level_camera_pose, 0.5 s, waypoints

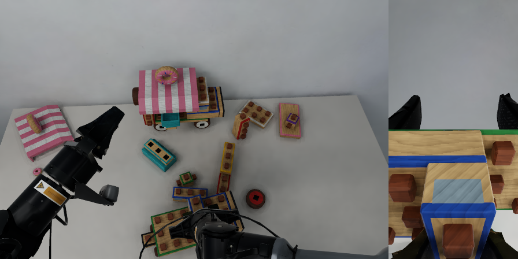R 12 668 194, -13 87 48, -96 0 -27, 31. L -138 409 278, 52 -5 85, -40 87 29, 56. Camera 800, 0 84 54, 100 0 0
R503667299487587548404500473031 L466602320552495585460587529056

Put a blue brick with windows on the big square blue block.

R502667299486586549404500473000 L466602320552495585460587529057
